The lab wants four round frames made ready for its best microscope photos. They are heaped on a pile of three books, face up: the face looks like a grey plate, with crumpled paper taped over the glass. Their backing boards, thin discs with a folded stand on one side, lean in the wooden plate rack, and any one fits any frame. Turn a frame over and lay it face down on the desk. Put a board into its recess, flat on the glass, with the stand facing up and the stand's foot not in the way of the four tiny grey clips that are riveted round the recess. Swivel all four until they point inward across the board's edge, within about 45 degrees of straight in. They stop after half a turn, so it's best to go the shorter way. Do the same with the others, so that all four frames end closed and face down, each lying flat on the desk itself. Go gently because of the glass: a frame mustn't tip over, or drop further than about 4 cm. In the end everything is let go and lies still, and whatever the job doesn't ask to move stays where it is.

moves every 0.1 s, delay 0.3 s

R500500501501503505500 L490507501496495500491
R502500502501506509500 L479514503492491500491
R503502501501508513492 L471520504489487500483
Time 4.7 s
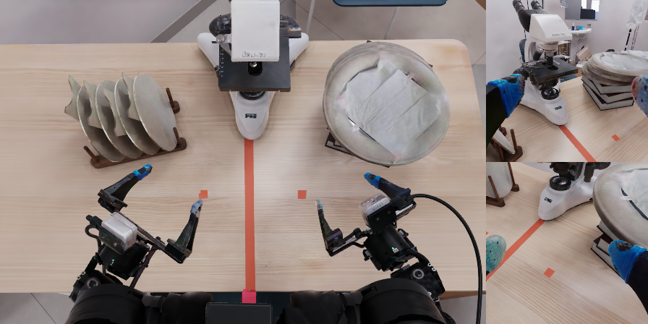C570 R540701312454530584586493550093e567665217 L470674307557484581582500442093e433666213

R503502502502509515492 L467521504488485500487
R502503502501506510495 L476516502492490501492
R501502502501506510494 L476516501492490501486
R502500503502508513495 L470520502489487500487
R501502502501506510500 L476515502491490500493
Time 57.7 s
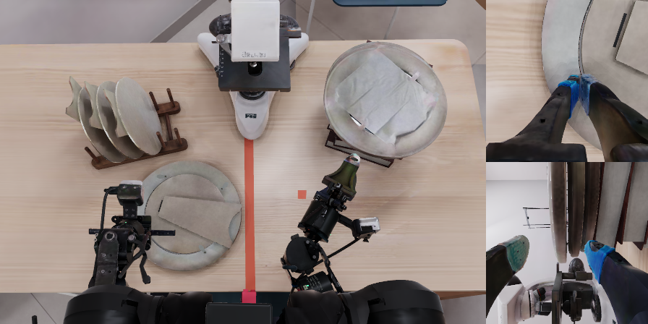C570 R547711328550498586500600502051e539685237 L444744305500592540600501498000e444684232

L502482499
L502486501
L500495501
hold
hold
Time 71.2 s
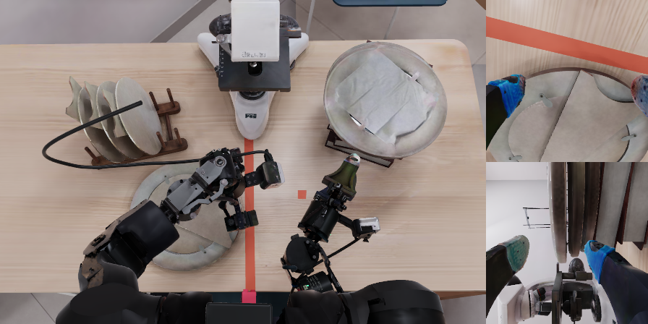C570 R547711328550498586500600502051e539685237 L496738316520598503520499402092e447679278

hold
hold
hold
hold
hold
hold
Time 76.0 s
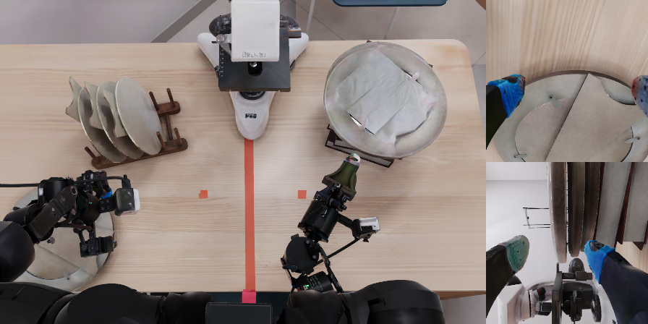C570 R547711328550498586500600502051e539685237 L428737305518598503518500402092e410651263

hold
R504500506 L503499501502496497496
R508500512 L504498504505492494500
R512500516 L505498507507488491490
R513499518 L504498508508485490492
R513500517e493502511 L504497509509484490488e498504486
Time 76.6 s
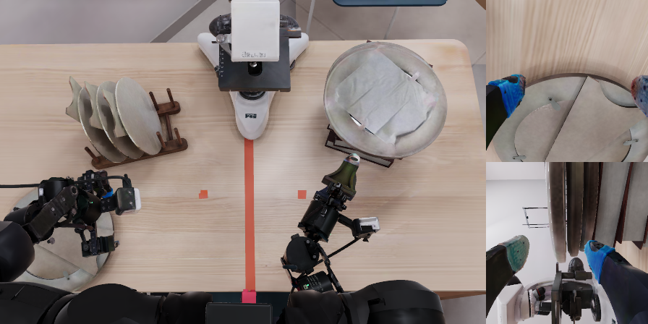C570 R547711329550499587500600501051e539686238 L430737305521598506520501402091e410651263

R513500516 L503497508508485491492e498505485
R507501509499501500460 L505497507508484490488
R503500504499501500460 L506497507508484490492
R502501501500501500463e491500499 L505497507508485490488
R502503500499500500481e490500499 L505497508509486490492
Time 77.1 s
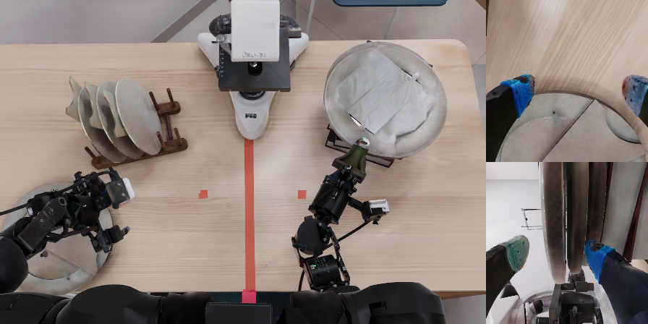C570 R552711337550498587501600501037e538686243 L433735311535589529549510413073e409651257

R502503499499501501482 L505497507509485490488
R501502499499500501482 L505497506508485490492
L506497506508485490488
L506496507508485490492
L506496507508485490488
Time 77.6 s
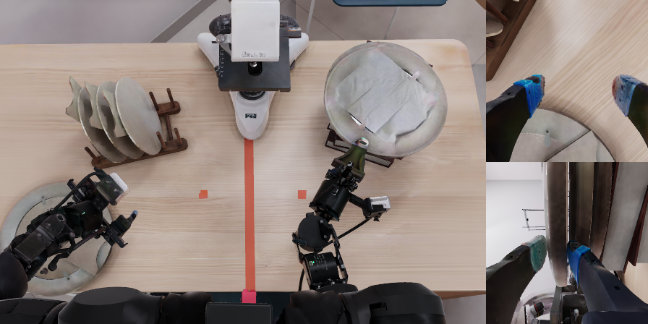C570 R552710338550498586501600502019e536687244 L436733315539576553572510432055e409652254

L507496507508486490492
L507496506508485490489
L507496506508485490492
L508496506508485489489
Re494500500 L507495507508485489492
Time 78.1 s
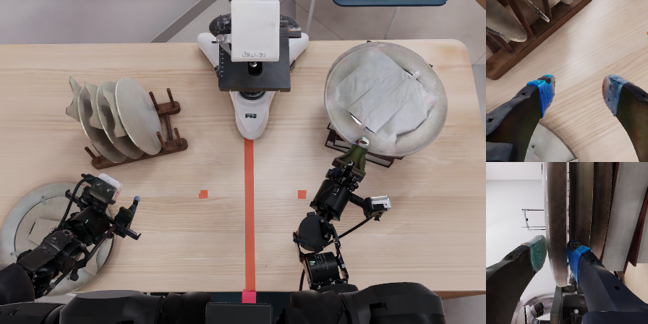C570 R553710338550498587501600502019e536687244 L437730319534561571588506453040e410655252

Re494500500 L506495506508485490493
L506495506509485490500e510518490
R500495500 L506494507508484490500e512520489
R500490500 L504494507508483490500
R498487497 L504493507508485490500
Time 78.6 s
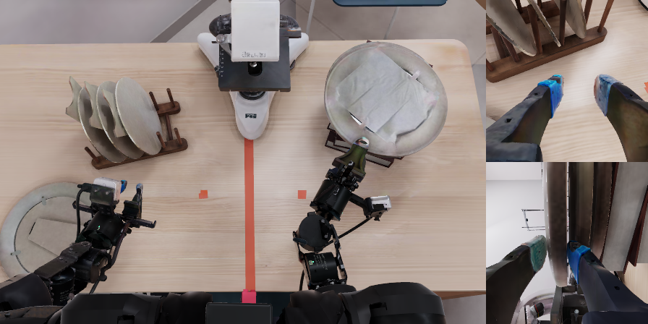C570 R553710338550498587500600502019e534686243 L441727324521542588598493480026e413662250

R496485495 L504495505507487491500
R496485495 L502497504505490494500
R497488499503500498490 L501497504504490495500
R497489502504500498490 L500496505505489494500
R497491503503499498490 L501496504505490494500e517516490
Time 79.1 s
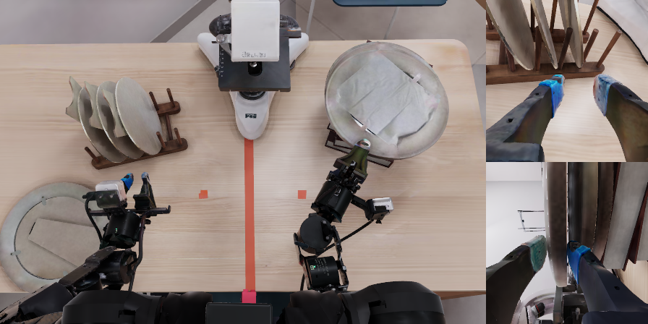C570 R553709336551502586499600498019e534686240 L443724327506529596598480500026e419669247

R498491503503499498490 L500499502503493496500e514512490
R498491503503499498490 L498500501502492496500
R498491503503499498490 L499498503503491496500
R498491503503499498490 L500498503503492496500
R499492503503499499490 L500500501502496498500
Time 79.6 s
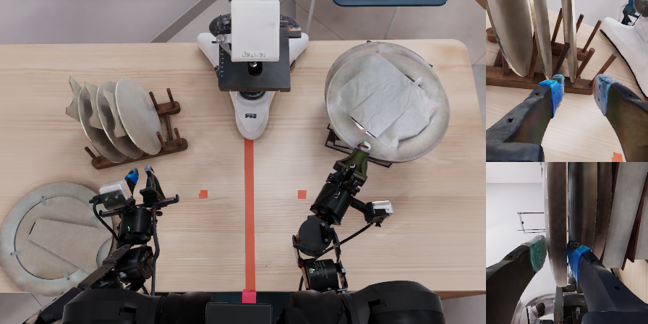C570 R553708335552503586499600497019e534686239 L445721330494521598594470512026e425675244

R500493502 L497501500e505504496
R500494502 L497501500e504502496
R500496501 L498502499
R500498501 L499502498
L499501499
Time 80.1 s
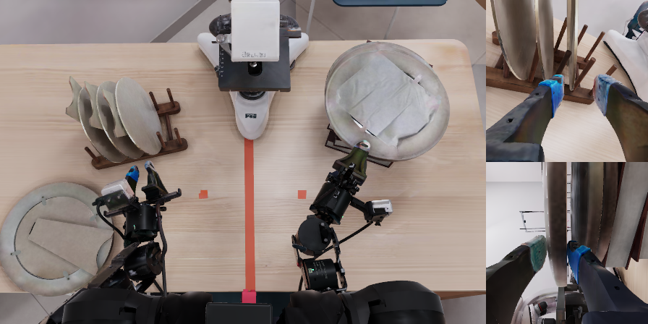C570 R552707335551501586500600499019e533686239 L445720331487517598592465518026e428678244

hold
hold
hold
hold
hold
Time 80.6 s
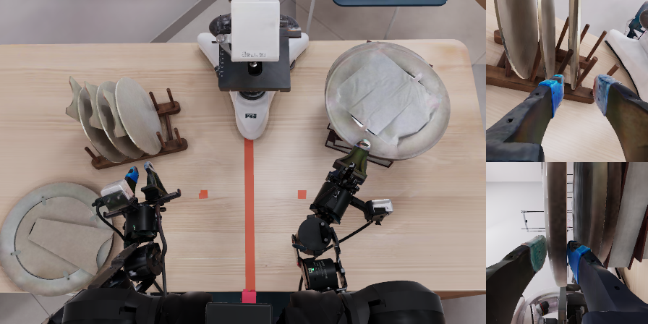C570 R552707335551500586500600500019e533686239 L445721331487518598592466519026e428678243

hold
R500493497502501494490
R499485494504502488490
R498479491505503485490
R497480489504503483490
R497478488505504482490e517500497
R497477487505504482490e522500499
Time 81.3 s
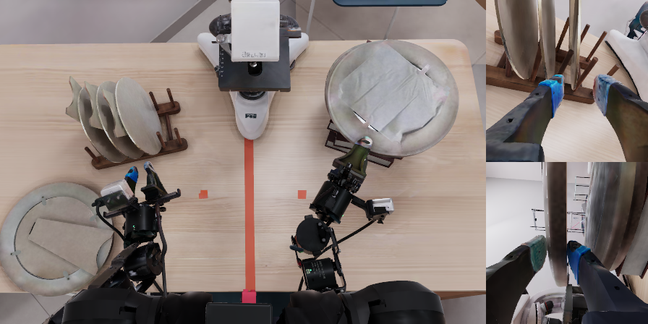C570 R552701335552490585512599505019e534686239 L444721331487518598592466519026e428678243

R495476489505503480490
R494475489505503480490
R497478488504505481490
R498479486505506481490e517499499
R498478485505506482490e517498500
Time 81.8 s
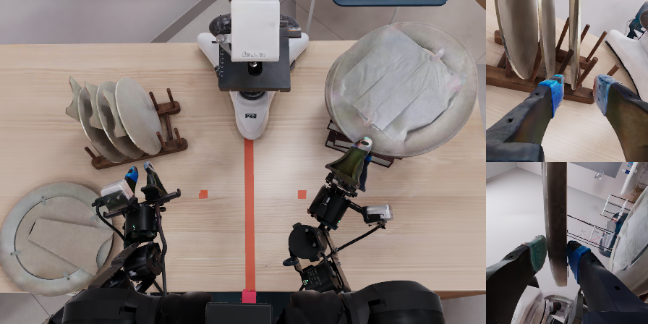C570 R550688330549464579543589514019e539686239 L444721331487518598592466519026e428678243

R496477487505505481490
R495477485506506481490
R498481484506507481490
R498482483506508481490
R497483483505508481490
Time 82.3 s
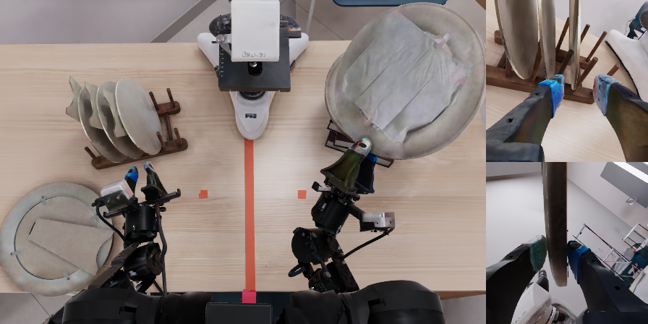C570 R548674324537438569572566520019e545685238 L444721331487518598592466519026e428678243

R497484482505508481490
R498486482505508480490
R499487482505509480490e502497489
R499489482505509481490e500496487
R500492483504509482490
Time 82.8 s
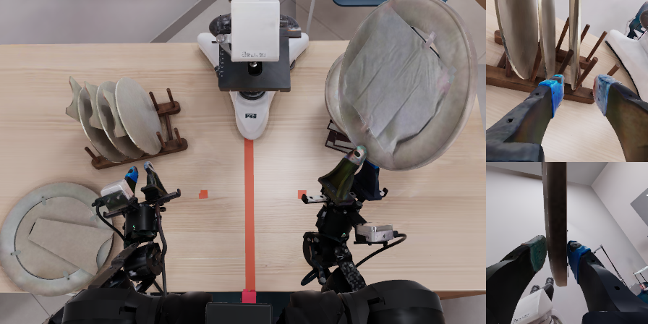C570 R544664316518422559591536520019e549684236 L444721331487518598592466519026e428678243

R500494483503509482490
R498496483502508480490
R498498483502508480490
R498500485501507480490e507492485
R499502486501507481490e506491485
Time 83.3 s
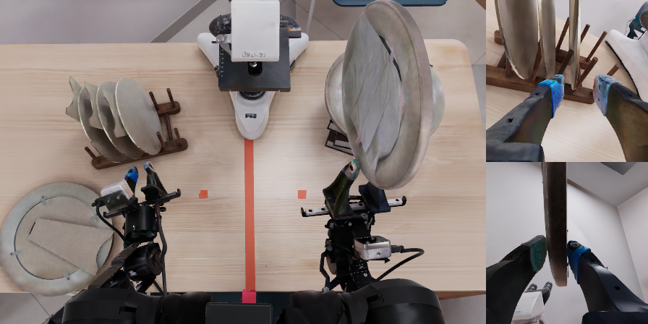C570 R540659309494415553599502513019e552681231 L444721331487518598592466519026e428678243

R500505487500508482490
R499507488499507481490
R498509489498506480490
R500510490498506481490
R501513491497506482490
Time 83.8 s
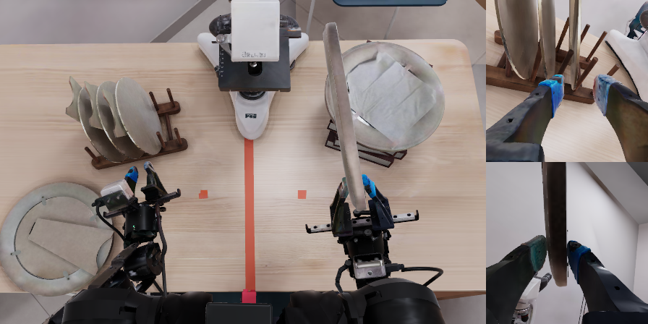C570 R536660303467422554594466508019e557677226 L444721331487518598592466519026e428678243

R500514492497506481490
R501516493496506481490
R502517493496506482490
R503519493496506482490
R503519493497505482490
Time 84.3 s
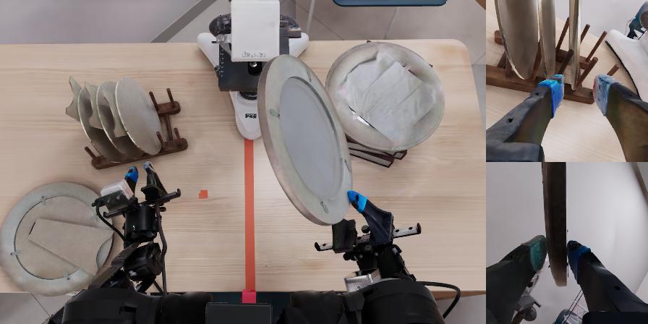C570 R532668299445443561576435508019e563671220 L444721331487518598592466519026e428678243

R504520494497505482490
R505521495496506483490
R505523494496506483490
R505523494497505483490e493494489
R506524494497505482490e490496489
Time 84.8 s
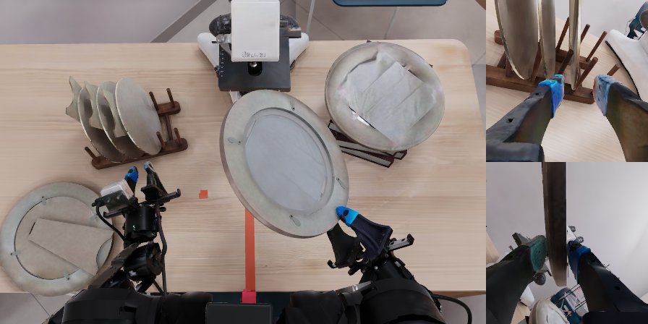C570 R531679297433468567553416513019e566665217 L444721331487518598592466519026e428678243

R508524496497507483490
R507524495497506484490
R505524494498505484490
R505523495498505484490
R505521496498505485490
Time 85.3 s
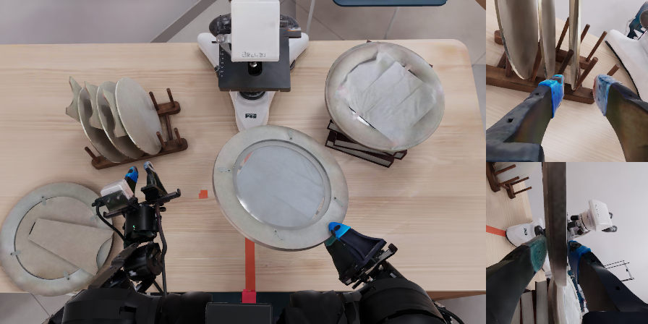C570 R531697293430505571517404523019e564662213 L444721331487518598592466519026e428678243

R503509497501504492490e487501493
R502505498502503494490e487502494
R502506499502503493490
R503508500501503493490
R501504500502503495490
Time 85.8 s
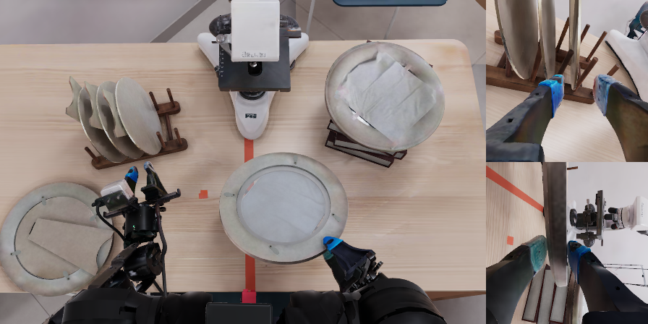C570 R531709290436528572492405530019e561662210 L444721331487518598592466519026e428678243

R500501500502503497490
R499499500503502499490
R499499500503502499490
R499500499502502499490
R499500500502502499490e507495500
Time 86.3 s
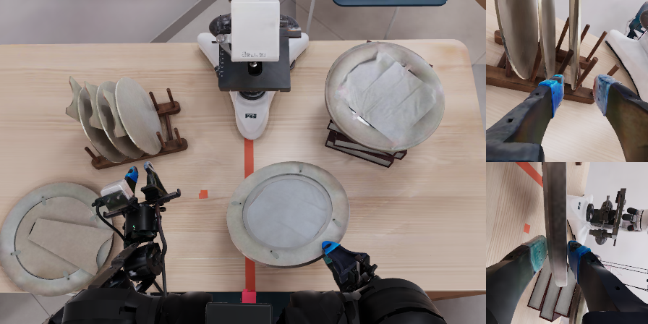C570 R532715289442539572480408533019e558662209 L444721331487518598592466519026e428678243

R498499500502501499490e510494501
R497496498
R497493499503500503490
R498492500504501503490
R498491501504501503490
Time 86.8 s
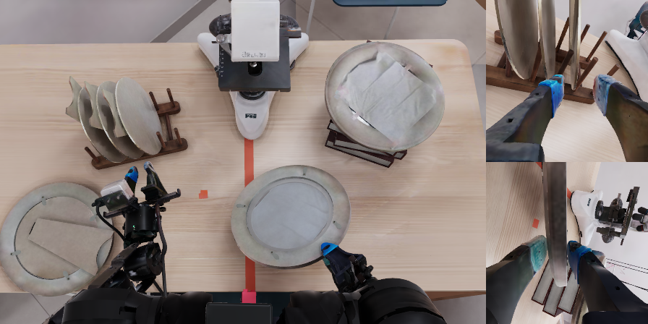C570 R533719289447544572474410536019e559662209 L444721331487518598592466519026e428678243

R498491501504500503490
R498492501504500504490
R499495501503501502490
hold
hold
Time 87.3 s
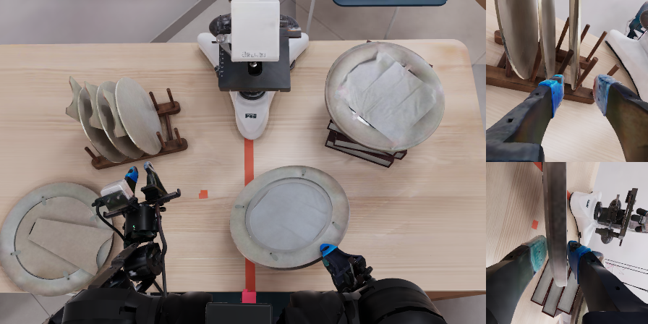C570 R532718289446542573475409534019e559661209 L444721331487518598592466519026e428678243

hold
hold
hold
hold
hold
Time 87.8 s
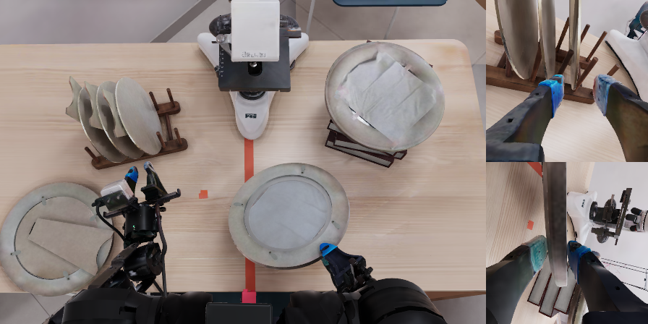C570 R532717289446541573475409533019e559661209 L444721331487518598592466519026e428678243

R503509501
R505517503
R505522504
R502521504e507512514
R501519501500499500522e509508513
R501517498499498500522
R503520497495499497536
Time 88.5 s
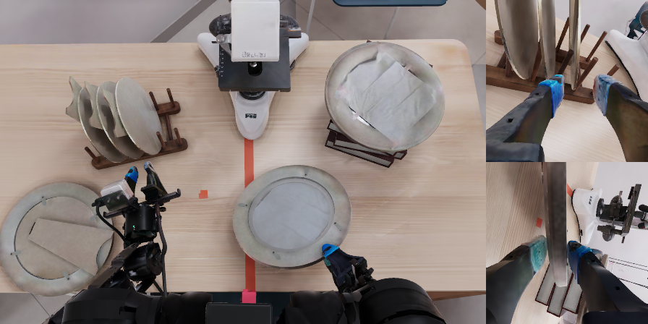C570 R534723290446541574476409533019e559665212 L444721331487518598592466519026e428678243

R503524496492500494522
R502525497488500492519
R502525498486500490509e514499510
R501521498485499489507e519496511
R499517498484497488500
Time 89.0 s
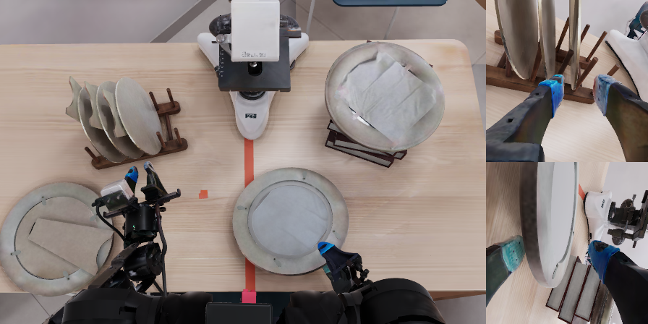C570 R534731289447546571473411537060e561668216 L444721331487518598592466519026e428678243

R499514499485498489500
R499510501486499489500
R503507498490499491500e517497513
R505504496495499495500e521493513
R509504489497497496500
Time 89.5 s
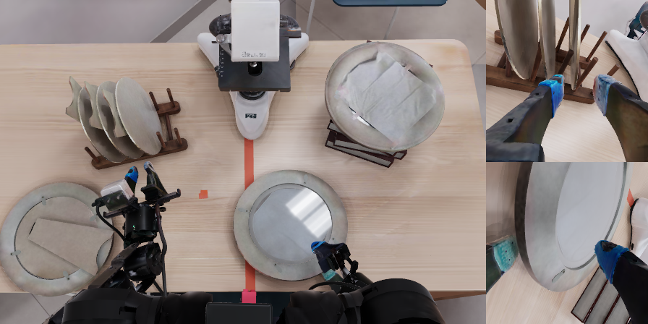C570 R534741288459573554458432560069e567667219 L444721331487518598592466519026e428678243

R510503487498498497500
R512494486498499497500
R512487484497500497500e520476501
R512477488498500497500e524470503
R508473487498498497500
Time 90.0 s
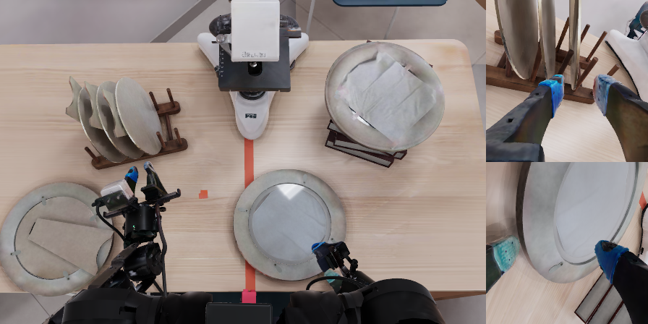C570 R535740287460575553456434561069e572664222 L444721331487518598592466519026e428678243

R505485489497498498500
R506497495498498497500
R506504497498499496500
R506505496498499496500
R505504496498499497500
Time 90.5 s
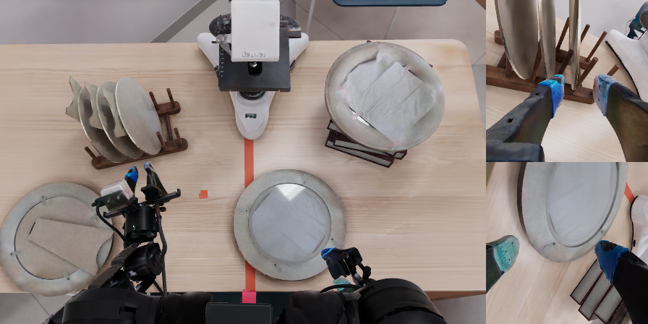C570 R538730283460575553457434561069e579653222 L444721331487518598592466519026e428678243

R504504496498499497500
R504503498
R503502499
R502501500
hold
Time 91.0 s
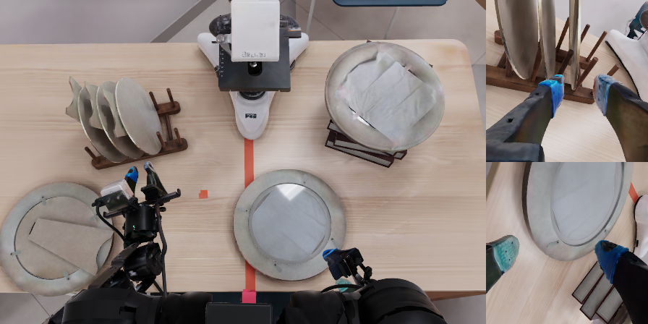C570 R538730282461576551456435562069e580653222 L444721331487518598592466519026e428678243

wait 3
R504500503498505502495 L499497501496501499500
R508499507496510504495 L497493503492503498500
R512498511495514506489 L495485506489504498500
R513497512495516507492 L493482508487505498500
R514497513495517507488 L495484511489505498500e489490500
R515498513495517507492 L495486515492504498500e497497501
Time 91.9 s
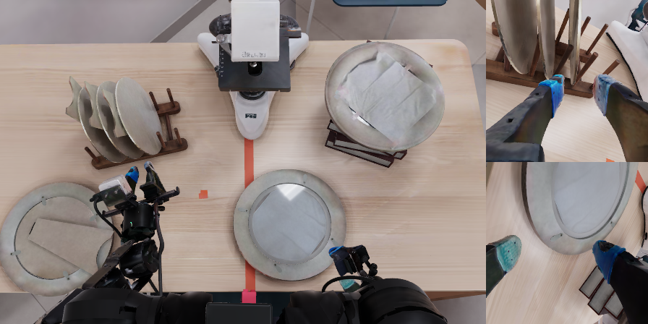C570 R542730284464578551465438570062e579653222 L444720331491530595592465520026e425676243

R515498513495517507488 L496495518497500498500
R515497514495517507492 L498503520
R515497514495517508488 L499507522
R516497514495518508492 L500508522
R516498514495518507488 L501504514500501500475
